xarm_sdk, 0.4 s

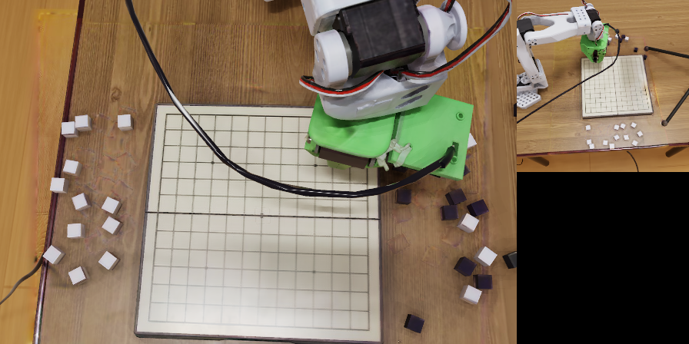R 193 55 54, 0 1 -100, -97 24 0, 9. Camera 297 14 417, -24 -5 -97, -3 100 -4
arm.set_servo_cartesian([192.6, 55.0, 54.3, 179.9, 0.4, -103.9])
arm.set_gripper_position(69)

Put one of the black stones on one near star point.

arm.set_servo_cartesian([197.0, 40.3, 40.0, 179.6, 0.2, -103.8])
arm.set_gripper_position(0)
